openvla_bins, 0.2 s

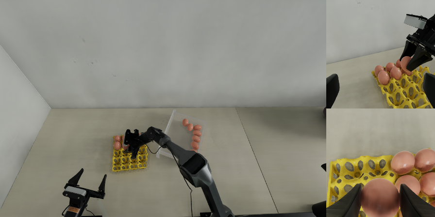R -202 216 909, -72 43 54, -1 -78 62, 42. L -309 294 720, 17 -68 71, 97 25 0, 99. Camera 968, 3 -63 -78

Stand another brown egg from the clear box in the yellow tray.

117 130 129 127 122 136 97 128 128 128 128 128 128 255
